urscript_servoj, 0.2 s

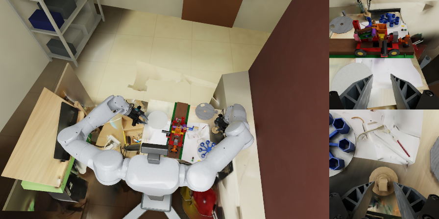R joints 7 -47 -66 -53 47 -28 52, 432 -394 64, -5 24 -97, 98 20 0, 29. L joints 33 -27 -20 -98 -35 14 -64, 369 109 191, -6 -71 -70, -100 9 0, 28. Camera -155 -47 1355, 48 3 -88, 10 -99 2
servoj([0.1168, -0.8146, -1.1540, -0.9212, 0.8158, -0.4928, 0.9098]) # right
rq_move(165) # right
servoj([0.5760, -0.4774, -0.3529, -1.7177, -0.6044, 0.2471, -1.1087]) # left
rq_move(169) # left

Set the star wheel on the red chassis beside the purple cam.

servoj([0.1155, -0.8154, -1.1537, -0.9189, 0.8162, -0.4935, 0.9105]) # right
rq_move(176) # right
rq_move(167) # left
